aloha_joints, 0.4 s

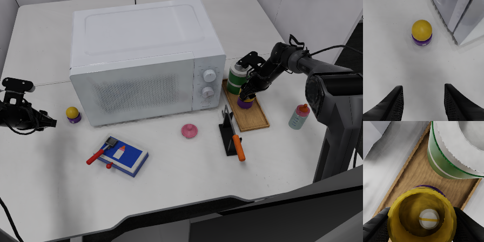R joints -8 115 -83 16 46 -48, 456 -318 77, 29 18 -94, 51 -86 0, 56. L joints 12 99 -65 -30 40 59, 407 337 149, 48 -21 -85, -40 -92 0, 40. Camera -142 37 796, 58 -12 -80, -19 -98 0
[0.212, 1.727, -1.132, -0.523, 0.691, 1.021, 0.40, -0.140, 2.009, -1.452, 0.287, 0.799, -0.839, 0.56]

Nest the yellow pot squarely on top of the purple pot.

[0.212, 1.727, -1.132, -0.523, 0.691, 1.021, 0.40, -0.140, 2.017, -1.452, 0.292, 0.793, -0.834, 0.51]
